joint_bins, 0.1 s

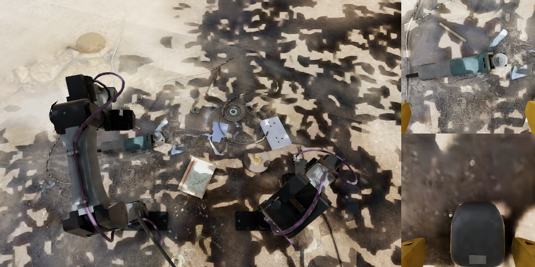R joints -52 77 36 -47 -6 -47, 133 -373 20, 11 3 -99, -8 -100 -4, 66. L joints 14 77 99 -84 5 11, 275 281 306, 47 1 -88, 2 -100 -1, 93. Camera -104 -17 926, 47 2 -88, 0 -100 -2

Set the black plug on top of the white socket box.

129 128 128 127 129 129 180 128 128 128 128 128 128 255
